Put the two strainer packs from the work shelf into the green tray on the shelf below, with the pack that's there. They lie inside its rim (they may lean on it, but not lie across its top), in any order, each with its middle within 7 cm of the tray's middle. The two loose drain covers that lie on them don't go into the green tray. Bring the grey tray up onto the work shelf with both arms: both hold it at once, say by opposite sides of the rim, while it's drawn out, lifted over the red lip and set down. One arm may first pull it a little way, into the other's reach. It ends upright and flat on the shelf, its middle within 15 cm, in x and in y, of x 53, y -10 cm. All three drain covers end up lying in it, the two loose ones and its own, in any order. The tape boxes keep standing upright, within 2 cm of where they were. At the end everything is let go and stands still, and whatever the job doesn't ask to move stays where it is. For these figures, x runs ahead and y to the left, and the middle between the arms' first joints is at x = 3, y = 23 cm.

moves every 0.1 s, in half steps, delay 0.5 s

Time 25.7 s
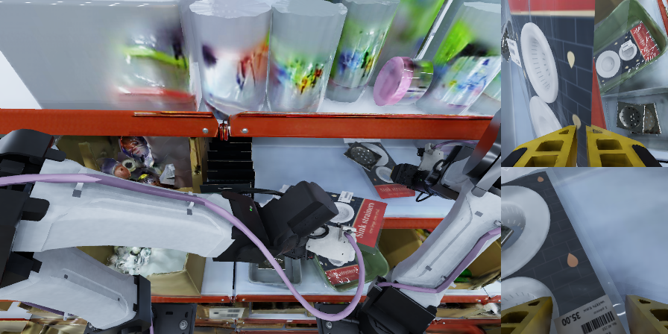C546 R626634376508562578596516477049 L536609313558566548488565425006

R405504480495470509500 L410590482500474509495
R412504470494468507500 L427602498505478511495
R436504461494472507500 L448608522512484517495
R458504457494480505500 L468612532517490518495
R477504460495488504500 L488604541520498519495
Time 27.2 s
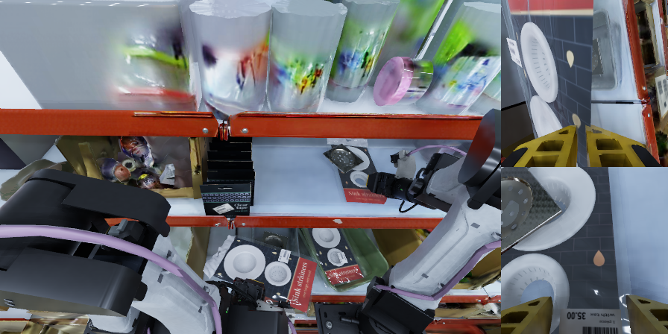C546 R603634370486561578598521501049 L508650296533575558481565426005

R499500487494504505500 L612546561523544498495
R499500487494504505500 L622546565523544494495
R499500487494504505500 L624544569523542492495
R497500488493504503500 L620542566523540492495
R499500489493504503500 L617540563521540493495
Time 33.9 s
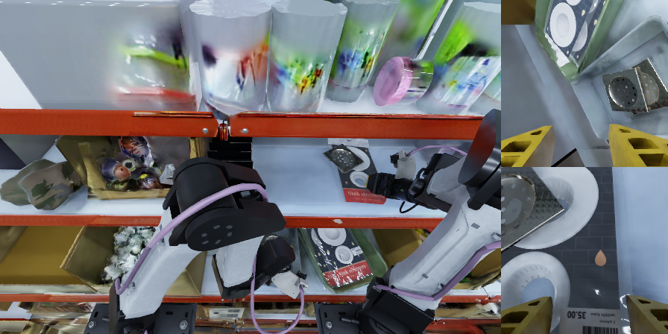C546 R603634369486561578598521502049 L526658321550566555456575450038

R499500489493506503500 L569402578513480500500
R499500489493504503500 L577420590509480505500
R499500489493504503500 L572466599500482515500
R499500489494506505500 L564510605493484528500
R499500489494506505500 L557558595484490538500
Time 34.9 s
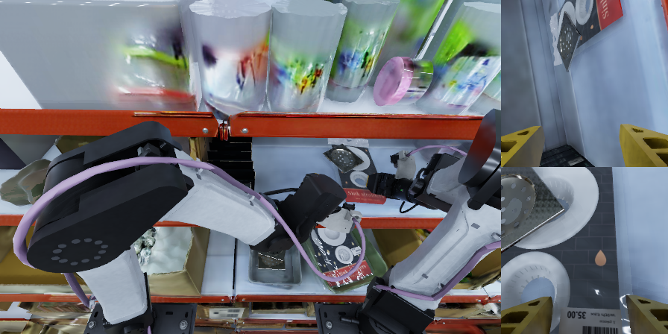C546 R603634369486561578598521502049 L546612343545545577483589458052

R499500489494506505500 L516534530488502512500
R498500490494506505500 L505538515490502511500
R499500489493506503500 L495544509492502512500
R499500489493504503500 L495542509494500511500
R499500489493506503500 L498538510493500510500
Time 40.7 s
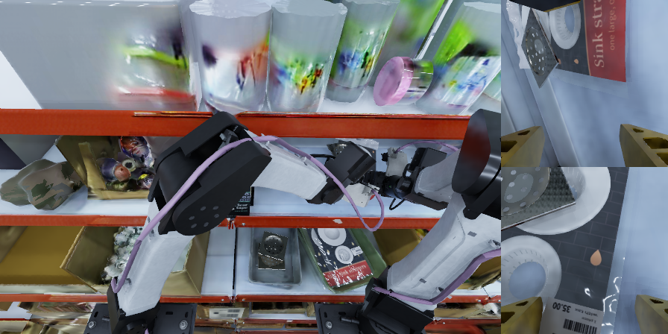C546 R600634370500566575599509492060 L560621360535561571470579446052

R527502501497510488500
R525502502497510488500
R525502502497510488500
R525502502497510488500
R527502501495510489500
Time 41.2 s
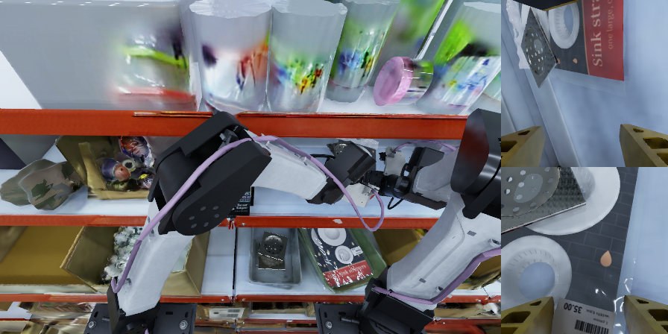C546 R599634370498566575599510494047 L560621360535561571470579446052

R526502499495510489500
R524502500495510489500
R524502500495510489500
R526502499495510489500
R526502499495510489500
R526502499495510489500
R517502494491512491500 L497494497503504497500
R512502488488514492500 L492490493503508492500
R509488487488518492500 L472492482502510495500
R509474485488520492500 L461488476502512495500
R515456500494526492511 L457486478503510497500
R522440519502532490511 L461488483501508497500
R509442538507524492514 L483488492501506497500
R493442552514512492508 L497490499
R492444550517506494500 L505490502500504496500
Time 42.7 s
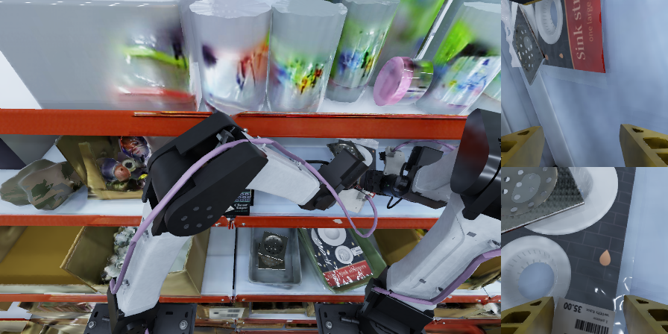C546 R599634370501567574599508491047 L556623357536562570469578446052

R497444546520502495500 L505490502
R501444541520500495500 L505492502
R501444541520500495500 L503492503
R501444541520500495500 L503492501
R502444543522498494500 L503492501
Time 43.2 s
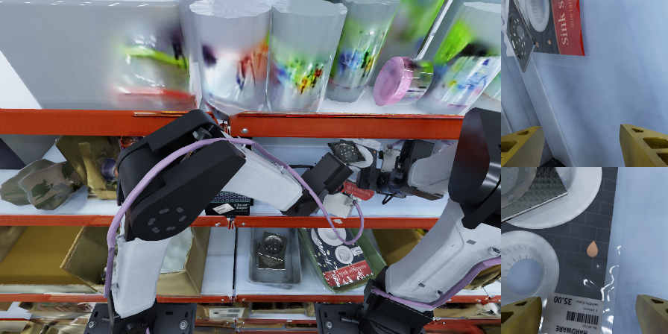C546 R599634369512574566597505478064 L549623354537562569467578447052

R503446540522498494500 L503494501
R506448537522498494500
R510448535522500494500
R512452532520500495500
R511456528520500495500
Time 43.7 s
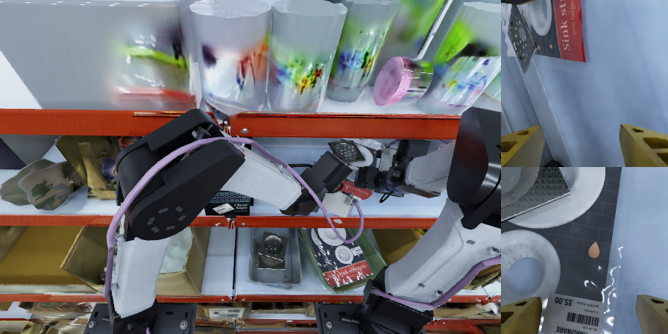C546 R598633369512575565597504477064 L550622355538562569468579447052

R508462523515500495500
R506474513512500497500
R503488507
hold
hold
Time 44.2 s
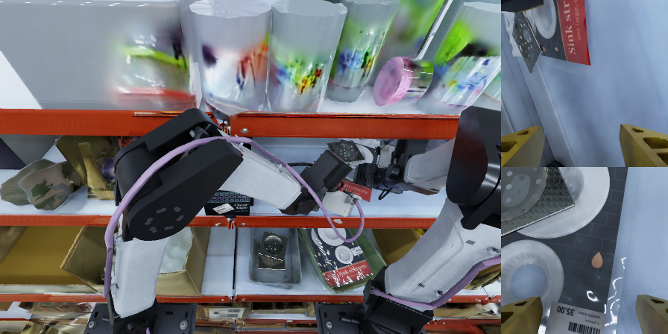C546 R598631371513573568597504477064 L550622355539561569468579448052

R500506496
R500506496
R500506496
R500506496
R500506496
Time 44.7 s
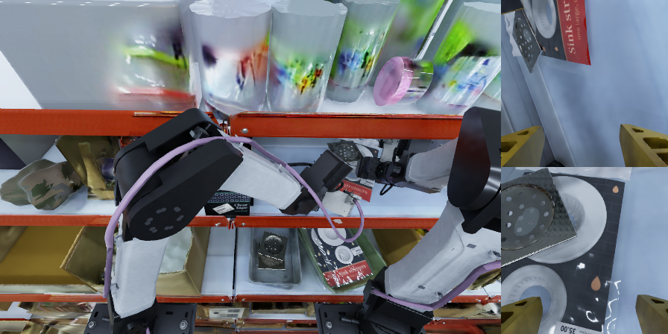C546 R599626374514567572597504478064 L550622355539561569468579448052

R498506496
R498506496
R498506496
R503508503499508498500
R507510510500518496500
R497520512497516495500
R484532514496510495500
R490530511497506495500
R501522511502506495500
R508522507502506495500
R507532501
R502540495495504498500
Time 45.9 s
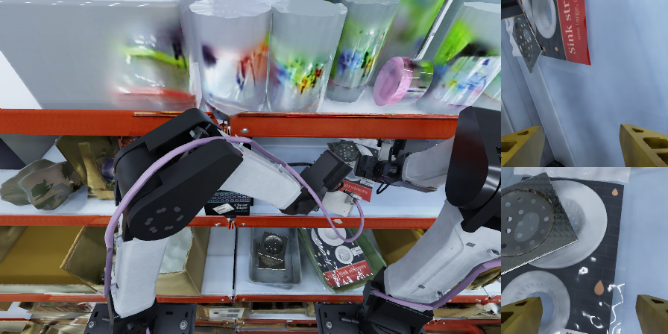C546 R598627376517567572597503474064 L550622355539561569468579448052

R500542491493502499500
R501530493493502499500
R502522495
R501520493
R501520493
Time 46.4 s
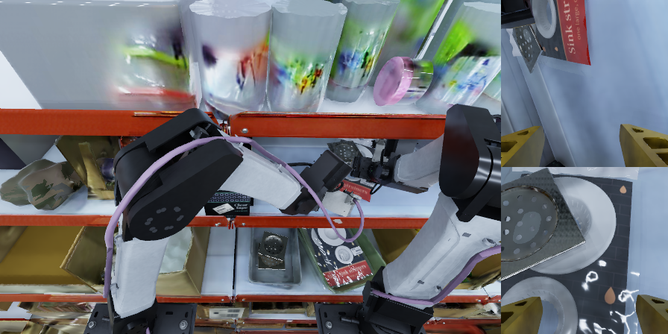C546 R597630378518566573596503473064 L550622355539561569468579448052

R501520493
R501520493
R500518491495502498500
R499518489493502499500
R499516487493502499500
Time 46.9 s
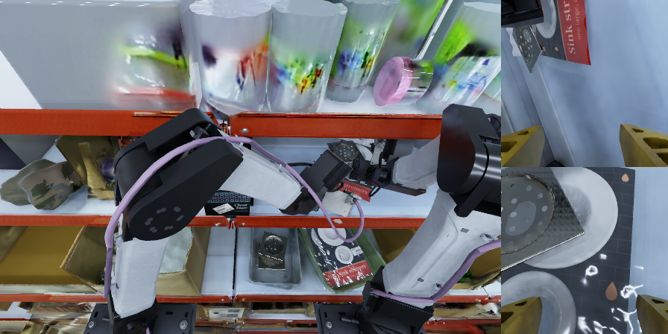C546 R597632377518567572596503473064 L550622355539561569468579448052

R499516487494502501500
R499516487494502501500
R499516487492500502500
R499514489492500502500
R499514489492500502500
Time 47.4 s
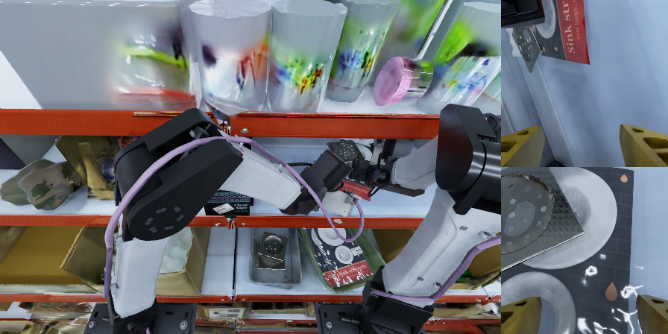C546 R597633378519566573596502473064 L550622355539561569468579448052

R498514490492500502500
R498514490492500502500
R498514490493500503500
R498512492495500503500
R498510492
R498510492
R498510492
R497510493
R497510493
R497510495
R497510495
R497508495
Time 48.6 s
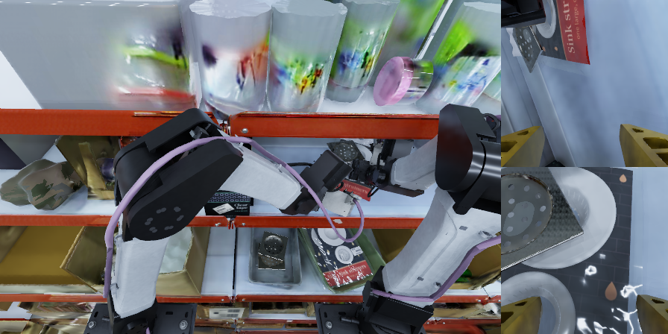C546 R597633378520566573596502472064 L550622355539561569468579448052

R497508495
R497508495
R497508495497502503500
R499508494498504505500
R502508490498506505485
R506508489499506507485
R508510488498506505485
R501510488498504505493
R499510489
R498510490
R485508487500490509500
R475508483501478513500
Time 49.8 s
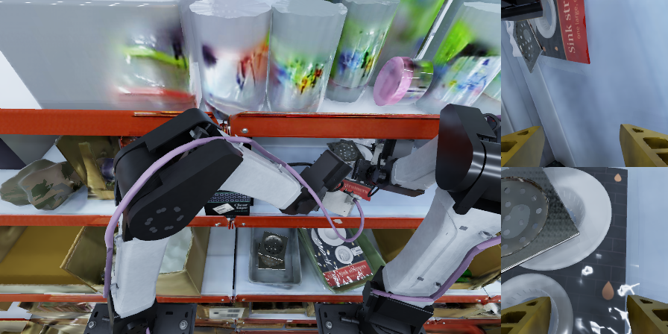C546 R598633378521566572595503470050 L550622355539561569468579448052

R470506472502460514500
R463506462502446514500
R468508453504436514500
R471510452503430512500
R480510456505428511500
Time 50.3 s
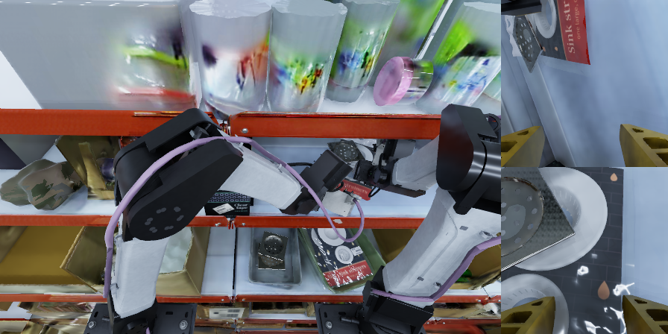C546 R598633377520566573595505469045 L550622355539561569468579448052

R487510466507428510500
R495506480509430509500
R503504483511434506500
R518502492514444502500
R531498501515454500500
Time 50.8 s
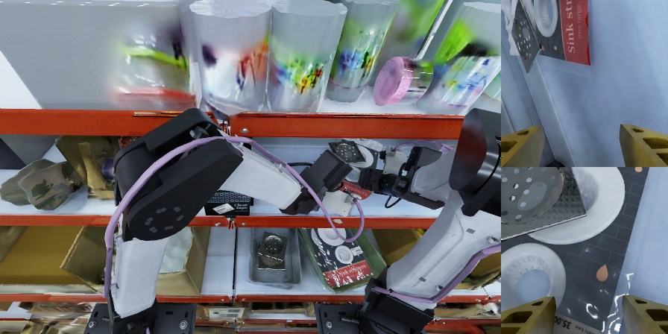C546 R598634371494564577599514495045 L550622355539561569468579448052

R544498515513470494500
R550496523512482488500
R540498519510492484500
R531498514509498485500
R526498512507500486500
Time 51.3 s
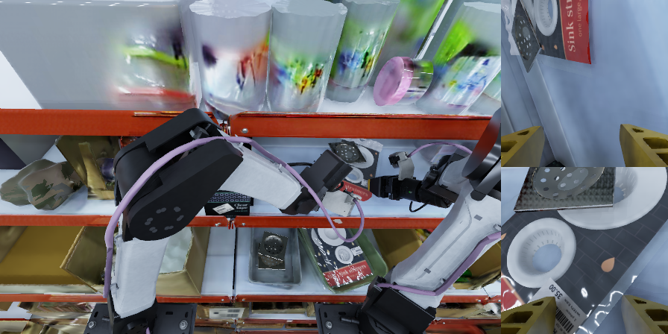C546 R600634369459557572591523534044 L550622355539561569468579448052

R526498514507502486500
R526498514505504487500
R526498514505504487500
R526498512505504487500
R524498513505504487500
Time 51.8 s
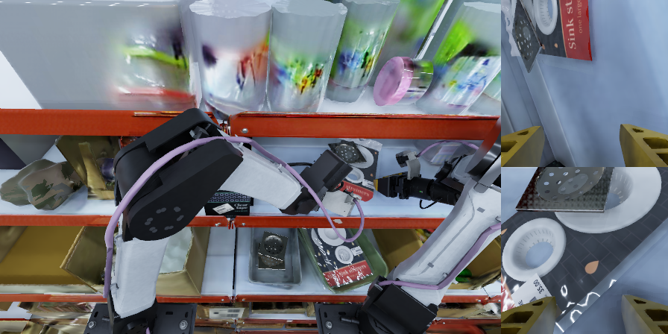C546 R604634370451553569587522545044 L550622355539561569468579448052

R523498512504504489500
R520498511504502489500
R514496507504502494500
R507496506
R499496503
R494496501
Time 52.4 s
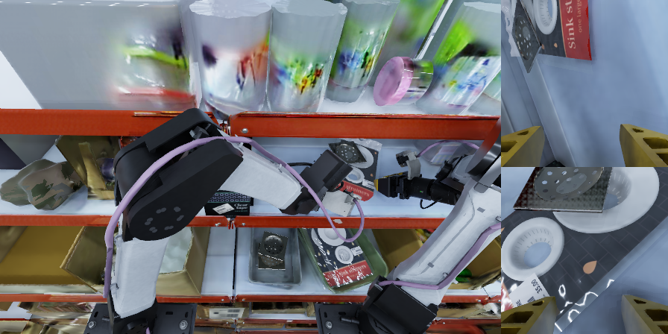C546 R605634371452553569587520545044 L550622355539561569468579448052

R493496499
R493494499
R491496500
R493496499
R493496499
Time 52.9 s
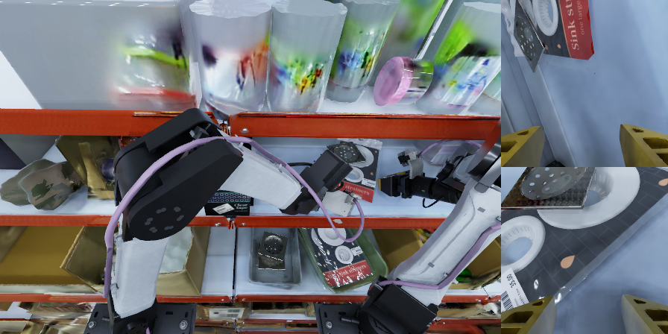C546 R608634372456555571589515544044 L550622355539561569468579448052

R493496499
R493496499
R493496499
R504490500499504503500
R517484503498508501500
R529466511502522495487
R541446518504536485487
R522440519502544481483
R500432524504546476489
R475434538505544473486
R461434549507542472491
R458438552508540474490
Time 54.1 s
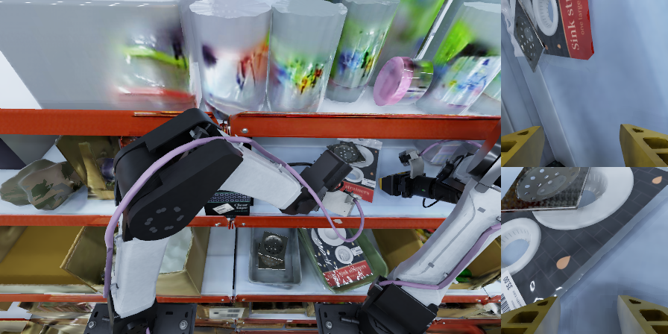C546 R609635372459556572591517539035 L550622355539561569468579448052

R458444548508538474494
R457450546510528478490
R452452544510520482494
R465454544511512486500
R473454541513504490500
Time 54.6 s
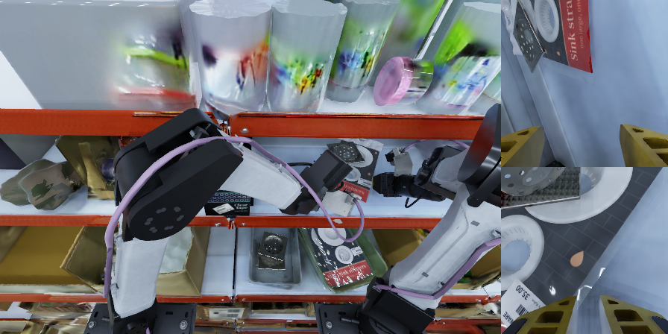C546 R601635370481569570598513513012 L550622355539561569468579448052

R489456538518502492500
R498458538521500493500
R499466536519498493500
R499474536520496495500
R496484535518496496500
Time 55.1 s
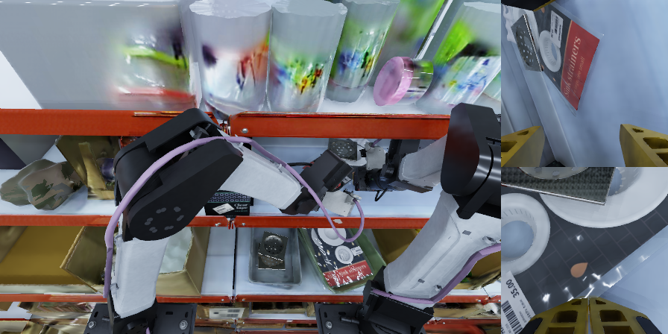C546 R589636373496576565600504500000 L550622355539561569468579448052

R494494529514494498500
R492500521510494498500
R488506512506494499500
R485506507503494501500
R486506502501494502500
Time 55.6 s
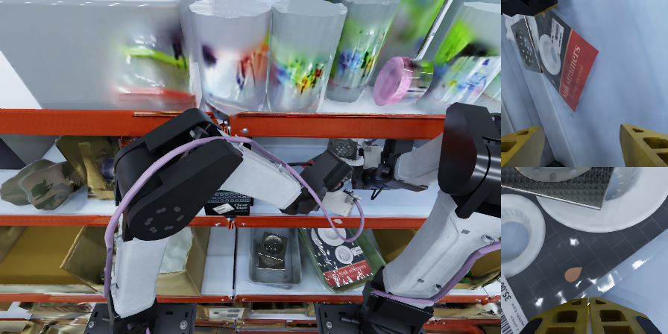C546 R589636375500575566600502498000 L550622355539561569468579448052

R485506500501494502500
R485506500499494503500
R485506500498494501500
R485506500498494501500
R485506500
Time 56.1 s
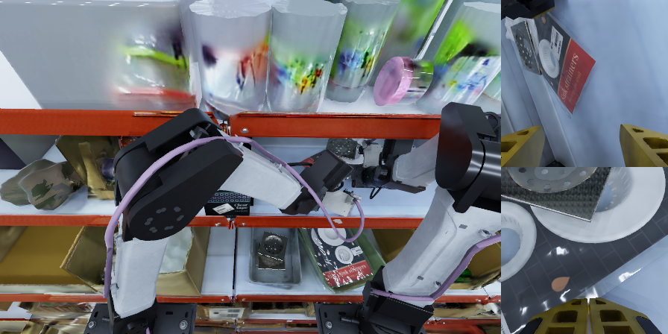C546 R590636377501572570600501498000 L550622355539561569468579448052

R487506500
R490506498
R492506497
R493506494
R494506496
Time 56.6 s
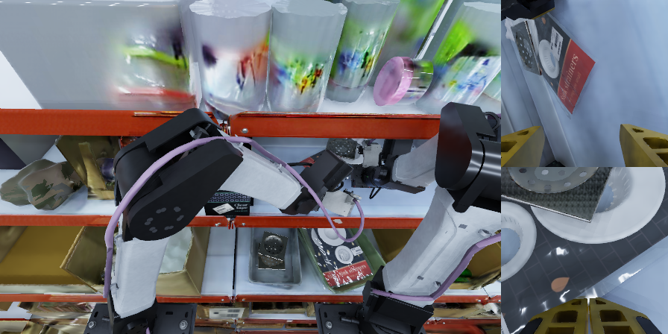C546 R589636378501571570600501498000 L550622355539561569468579448052

R496506495
R496506495
R496506495
R496506495
R496506495
R496506495
R496504495
R496506495
R496506495
R496506495
R497504488498496501500 L492496493501504497500
R498504481496494502500 L485490487502506495500
R504502470496494502500 L459492477502508495500
R511496462 L437486467503508497500
R518494457497500503500 L426474464504508494500
R523494459 L427466465506506493500
R519490460493506503500 L438472471506506493500
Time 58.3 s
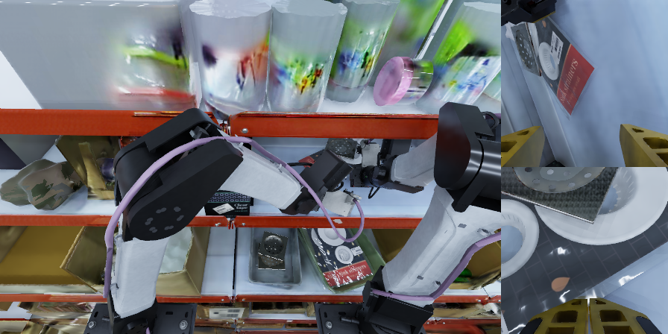C546 R589636378500571571600500500000 L550622355539561569468579448052

R516488458488506503500 L448480478505504496500
R517464470496510500500 L472486487505504496500
R523440487505514496500 L487486491
R503434505512514492500 L496486495505504497500
R484428527520514491500 L496486495
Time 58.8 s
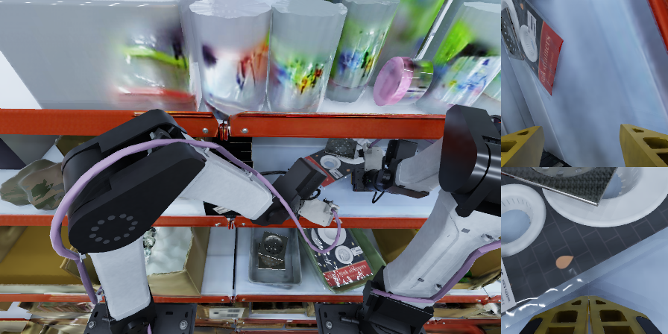C546 R588636374496571570600503503000 L536623348540563566466578447052

R458428543526510490500 L496486495
R445428552531508490500 L496486495
R447430557532508492500 L497488495
R449432561534508493500 L499492498
R460440562532508494500
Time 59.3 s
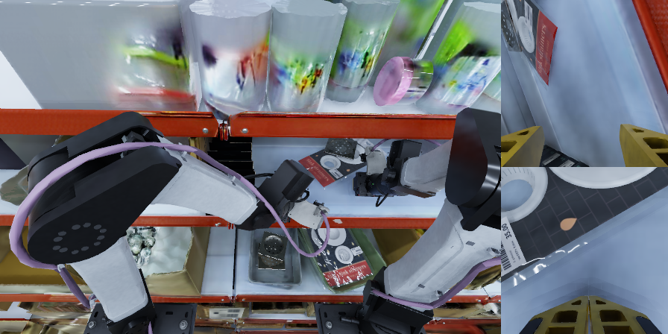C546 R586636367495578563600506501000 L531623347541563566467578447052

R467450563531508495500
R482456561527508496500
R487462559526506499500
R499464551524508500500
R506464548524508500500
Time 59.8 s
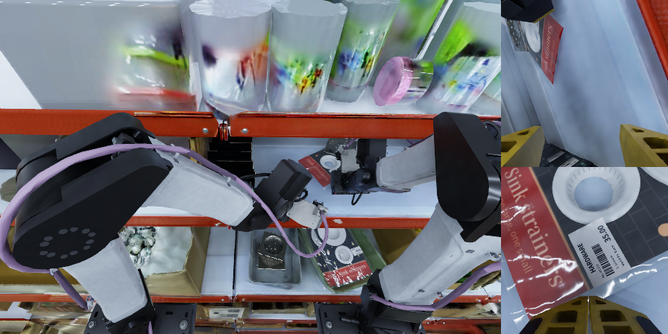C546 R569636369493578562600504506000 L531621346542561567467579449052

R512474541520508500500
R514484535518508501500
R513494529515508500500
R514504520511508499500
R513512509504508500500
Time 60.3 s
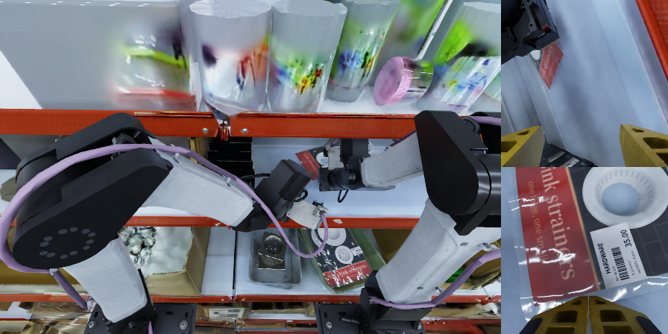C546 R563636373494575565600502508000 L531621346542561567467579449052

R513518500498508501500
R513518494496508500500
R514516492496508500500
R514522478488508499500
R515528465482508499500
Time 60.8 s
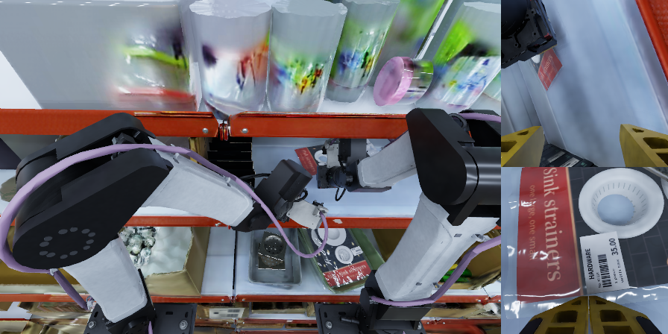C546 R562636378494571570600501508000 L531621346542561567467579449052

R515530451478508499500
R514530439473508499500
R513532423466508498500
R514534415463508497500
R516534411462508498500
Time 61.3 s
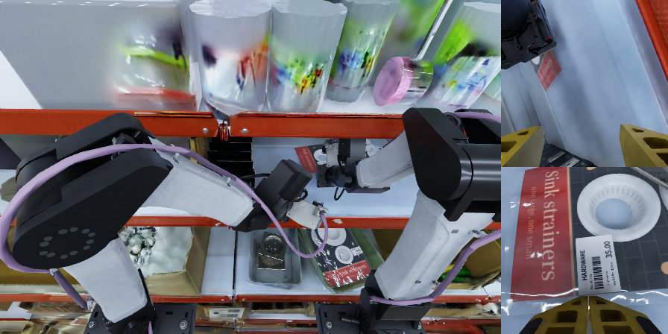C546 R562636379494569572600501508000 L531621346542561567467579449052

R515534407462506498500
R517532407460506499500
R518532404459506497500
R518532404459506497500
R519532403459506497500
R521530402459506497500
